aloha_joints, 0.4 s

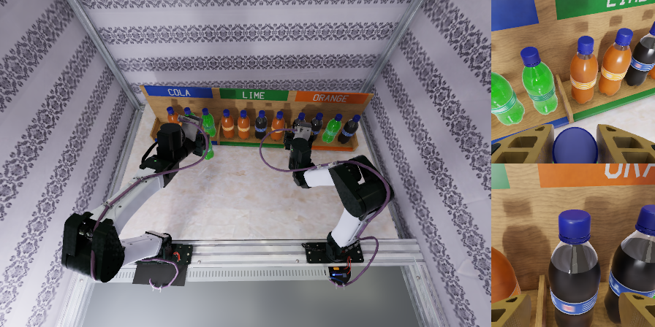R joints 23 103 39 53 35 6, 449 -211 136, 97 -20 -15, -20 -98 1, 60. L joints -15 72 47 1 7 3, 385 168 211, 83 -37 -42, -40 -91 0, 28. Camera -104 1 848, 49 1 -87, 0 -100 -1
[-0.261, 1.264, 0.824, 0.017, 0.115, 0.046, 0.29, 0.408, 1.796, 0.683, 0.932, 0.611, 0.098, 0.62]

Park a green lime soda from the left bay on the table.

[-0.468, 1.219, 0.785, 0.071, 0.028, 0.005, 0.00, 0.408, 1.796, 0.683, 0.932, 0.611, 0.098, 0.61]
